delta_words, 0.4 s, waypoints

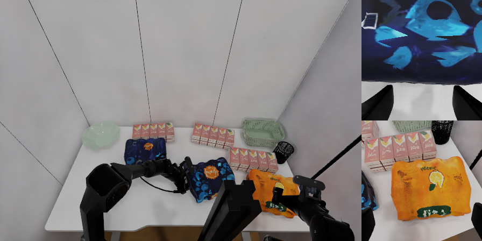R 399 618 253, 20 71 68, 96 2 -30, 99. L 50 827 396, 48 87 14, 29 -1 -96, 61. Camera 891, 2 72 70, 100 -3 0

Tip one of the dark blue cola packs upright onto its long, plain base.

R right 0 tipaway 0 open 1 L left 6 up 14 near 4 ccw 1 close 1
